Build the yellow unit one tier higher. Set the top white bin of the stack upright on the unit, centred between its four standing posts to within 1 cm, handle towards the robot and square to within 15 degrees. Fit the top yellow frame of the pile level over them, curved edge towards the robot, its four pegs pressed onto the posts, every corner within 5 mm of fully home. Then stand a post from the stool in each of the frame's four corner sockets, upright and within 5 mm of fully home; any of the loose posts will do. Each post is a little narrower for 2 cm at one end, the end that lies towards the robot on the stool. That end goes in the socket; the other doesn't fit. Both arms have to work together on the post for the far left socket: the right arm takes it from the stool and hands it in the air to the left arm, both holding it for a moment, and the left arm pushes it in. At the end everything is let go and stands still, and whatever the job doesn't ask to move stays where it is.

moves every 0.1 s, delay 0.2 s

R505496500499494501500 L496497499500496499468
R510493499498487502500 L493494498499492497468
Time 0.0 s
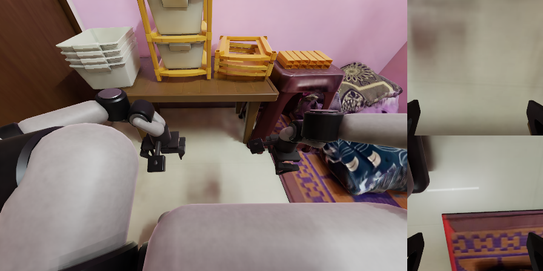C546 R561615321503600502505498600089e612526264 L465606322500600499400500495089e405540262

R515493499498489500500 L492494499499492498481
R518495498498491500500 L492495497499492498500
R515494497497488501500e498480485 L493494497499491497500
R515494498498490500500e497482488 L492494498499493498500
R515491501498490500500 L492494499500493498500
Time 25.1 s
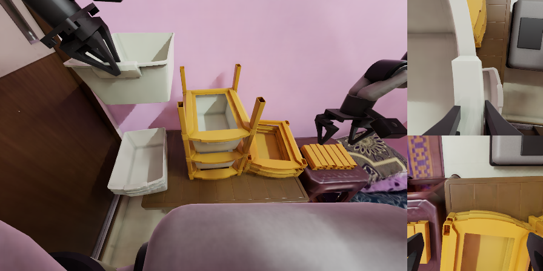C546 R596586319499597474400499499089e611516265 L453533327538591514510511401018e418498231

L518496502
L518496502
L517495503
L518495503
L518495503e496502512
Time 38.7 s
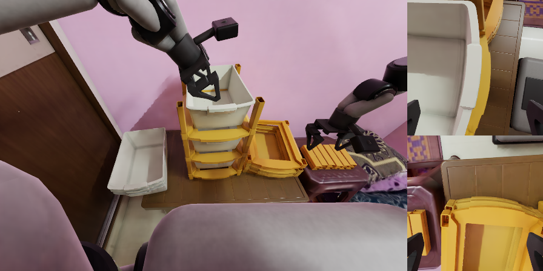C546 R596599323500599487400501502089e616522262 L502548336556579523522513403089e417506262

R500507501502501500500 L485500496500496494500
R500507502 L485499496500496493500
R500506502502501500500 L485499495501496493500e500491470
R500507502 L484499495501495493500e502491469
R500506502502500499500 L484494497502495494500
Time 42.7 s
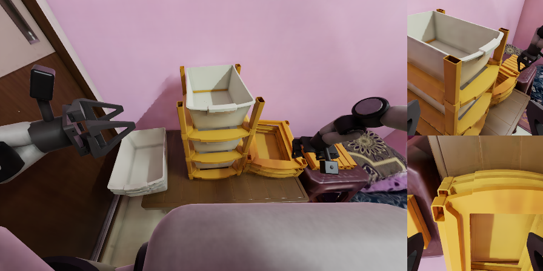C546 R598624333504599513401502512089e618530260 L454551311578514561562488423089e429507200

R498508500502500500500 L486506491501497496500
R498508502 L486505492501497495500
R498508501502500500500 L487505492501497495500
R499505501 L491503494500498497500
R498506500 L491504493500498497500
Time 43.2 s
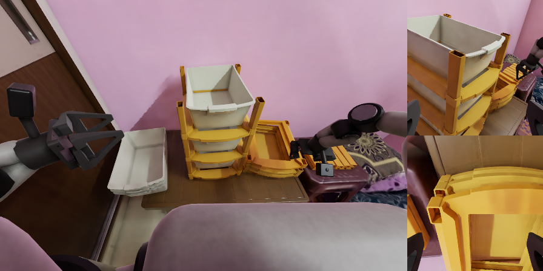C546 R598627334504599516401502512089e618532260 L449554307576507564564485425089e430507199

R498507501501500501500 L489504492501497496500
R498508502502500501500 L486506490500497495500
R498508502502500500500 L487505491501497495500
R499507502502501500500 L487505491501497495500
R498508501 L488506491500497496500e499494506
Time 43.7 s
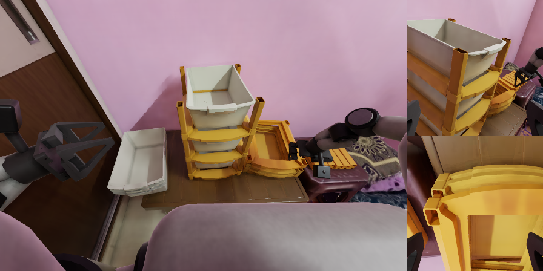C546 R598631335505598519401502513089e618534260 L443556303574500567566481428089e431507199

R499508500502500500500 L489504492501498496500e499492508
R498506501 L492505493500498497500
R498506500 L491504495500498498500
R498505501501500501500 L492504494500498497500
R498505501 L491504494500498497500
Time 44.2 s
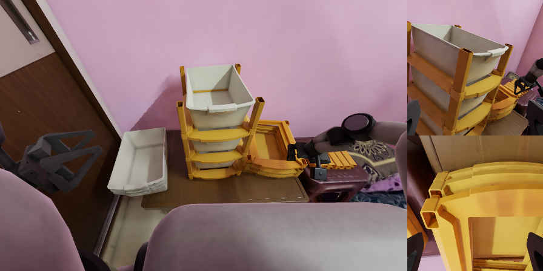C546 R598634336505598521401502514089e618535260 L439558299571495570567477430089e431505201

R499504501502500500500 L494503495500499497500e497493511
R499504502 L495503495501499498500e496492513
R499505500 L495504496500499498500
R499504500 L496502497
R498503500501501501500 L495502497500500498500
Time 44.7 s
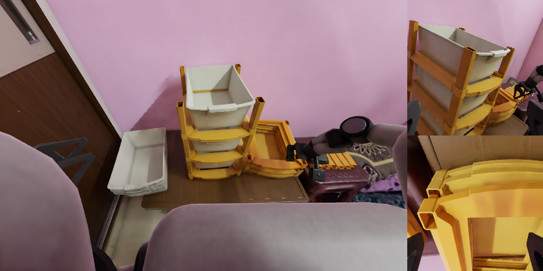C546 R598635337505597523401502514089e618536261 L436559297569491572568474432089e430504203

R499503501 L495503496
R500504500 L496502497500499499500e497494510
R499503499 L496501497501499499500e497493511
R500503500 L497501497500499498500
R500503501501500500500 L497502497
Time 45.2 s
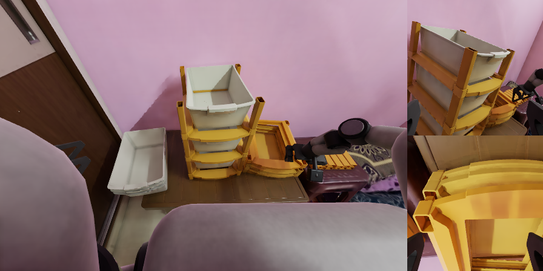C546 R597636337505597524401501515089e618537261 L433561295568489573568472433089e429503205

R500504501 L497501497500500499500
R500503500 L496502497501499498500
R499503500 L496502497e496497509
R500503501501500500500 L497502497e497496510
R500503501 L496502497500500499500
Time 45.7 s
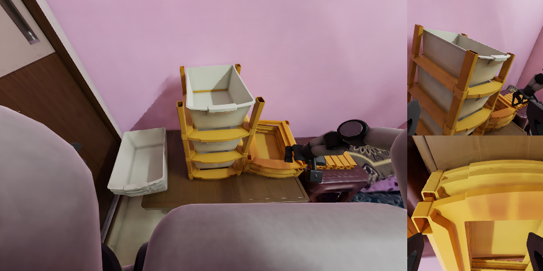C546 R597637337505597525401501515089e618538261 L432562294566487574569471433089e428503207

R500503500 L498500499
hold
hold
hold
hold
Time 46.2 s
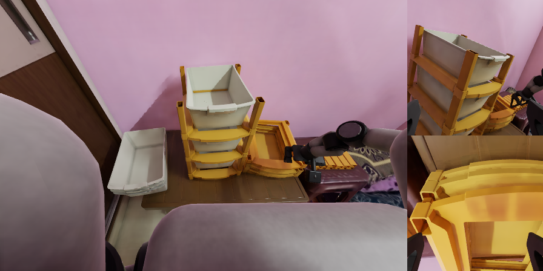C546 R597638337505597526401501515089e618538261 L431562293566486574568471433089e427502209

B504499501
B509496502
B513494501
B516492501
B516491502
B516490502
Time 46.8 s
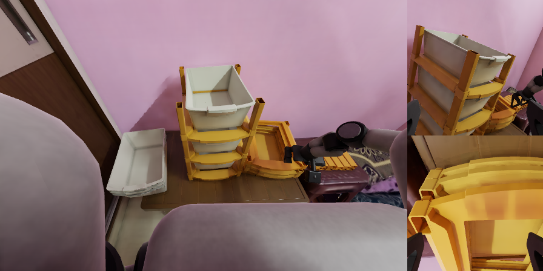C547 R602636338505597525401501517089e622536261 L435560297568486572567471432089e430500213

B516490502
B517490502
B517490502
B517490502
B517490502
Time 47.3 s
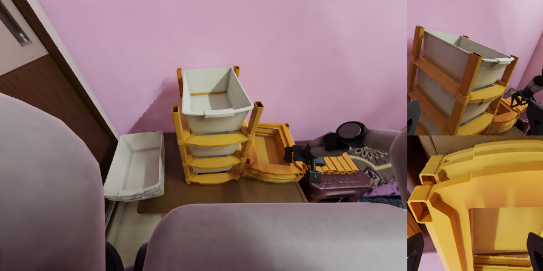C545 R601637343505597526401501515089e622536266 L435560298566486574568471433089e431500214

B516490503
B516490503
B516491502
B517491502
B517491502
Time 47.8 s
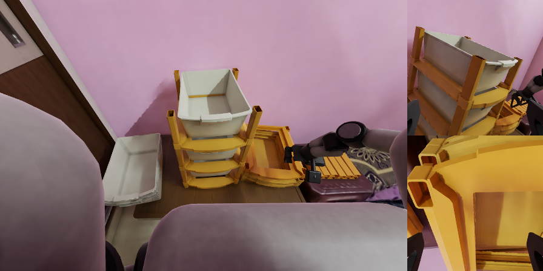C546 R601634339505597525401501517089e621534262 L435557298567486572567471432089e429497214

B517490502
B517490502
B516490503
B516490503
B516490502
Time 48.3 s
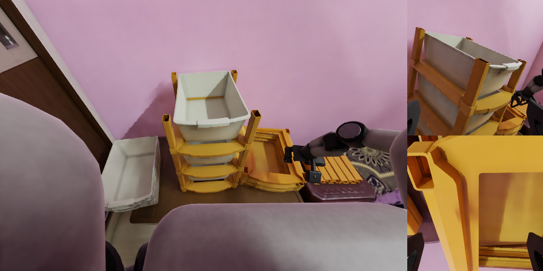C545 R598638342505597526401501515089e619538265 L432561298566486573568471433089e428501214

B516490502
B517490502
B517490502
B517490502
B517491502
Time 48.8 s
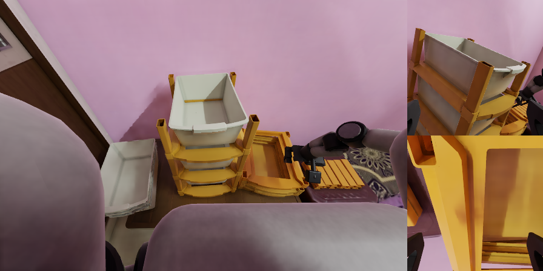C546 R601634340505597526401501516089e621534264 L434557298567486573568471432089e430497214

B516491503
B516491503
B516490502
B516490502
B517490502
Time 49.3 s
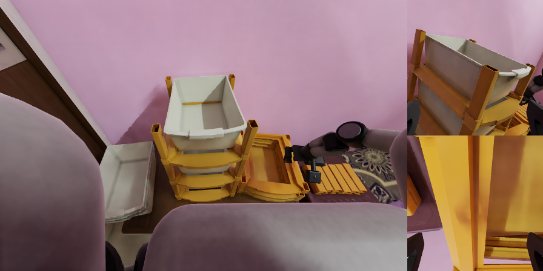C546 R601637340505597526401501516089e621537263 L434561297567486573568471433089e430501213

B517490502
B517490502
B517490502
B516490503
B516490503
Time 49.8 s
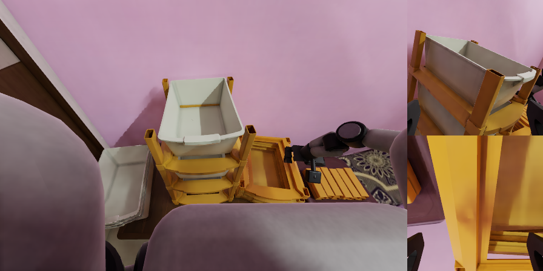C546 R601637340505597526401501515089e622537263 L435560296566486574568471433089e431501212

B516490502
B512493501
B508495501
hold
hold
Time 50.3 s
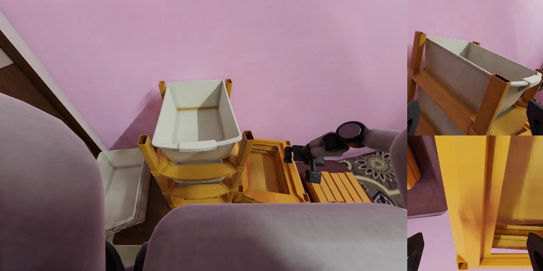C546 R600637340505597526401501515089e621537263 L434560296566486574568471433089e430500212

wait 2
R500501500
R500504500
R500506500
R500506499
R500506499
R501506500
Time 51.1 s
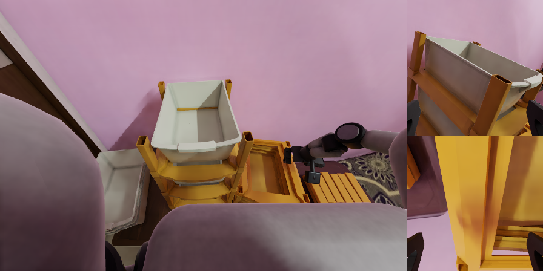C546 R600639339505597525401501515089e621538263 L434560296566486574568471433089e430500211

R500506500
R500505500
R500505500501501500500
R500506499
R500506499
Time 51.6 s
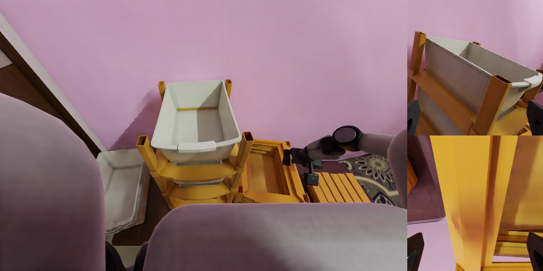C546 R600641340505596526401501515089e621540264 L434560296566486574568471433089e430500211

R500506499
R500506500
R500506500
R500506499
R500505499
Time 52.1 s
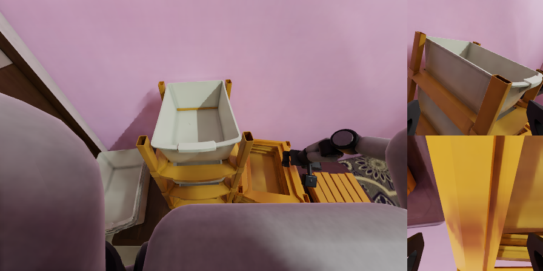C546 R600644339505596526401501515089e621542264 L434560296566486574568471433089e430500211

R500505500
R500505500
R500506500500500499500
R500505500
R500506500
